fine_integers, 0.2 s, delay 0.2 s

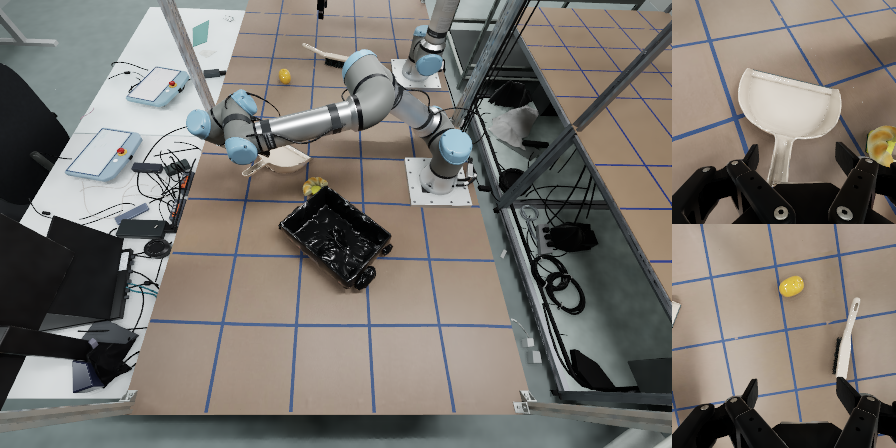R 500 -244 351, 7 -3 -100, -14 -99 2, 88. L 725 355 145, -32 -41 -85, -91 38 16, 87. Camera 453 1132 999, -3 -48 -87, -100 -1 3
50033,-24430,35051,31045,-2210,1086,8760,72514,35508,14475,14930,-21342,2146,8728

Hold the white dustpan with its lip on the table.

50034,-24430,35053,31045,-2211,1086,8760,74329,37039,10469,12158,-22524,3745,8729
